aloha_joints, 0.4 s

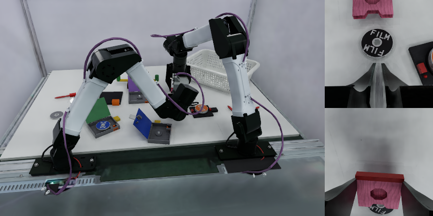R joints 26 117 90 -42 11 33, 404 -130 49, 38 -3 -93, -16 -99 -3, 62. L joints -73 126 66 30 -59 -26, 270 -113 32, 95 -17 -28, -18 -98 0, 12. Camera -575 52 607, 82 -9 -56, -11 -99 0
[-1.280, 2.191, 1.144, 0.522, -1.038, -0.460, 0.13, 0.451, 2.041, 1.562, -0.737, 0.196, 0.575, 0.68]

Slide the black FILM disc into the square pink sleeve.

[-1.280, 2.191, 1.144, 0.521, -1.038, -0.460, 0.13, 0.454, 2.066, 1.543, -0.723, 0.212, 0.582, 0.24]
